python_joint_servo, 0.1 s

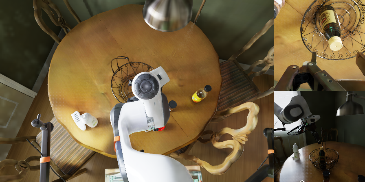R joints -4 -20 11 -149 -3 152 23, 497 48 289, 36 -5 -93, 23 97 4, 70. Camera 220 91 1004, 33 0 -94, -2 -100 0
arm.servo_j([-0.069, -0.348, 0.190, -2.605, -0.047, 2.650, 0.398])
arm.gripper.move(0.070)

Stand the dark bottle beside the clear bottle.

arm.servo_j([-0.236, -0.281, 0.392, -2.644, -0.298, 2.821, 0.720])
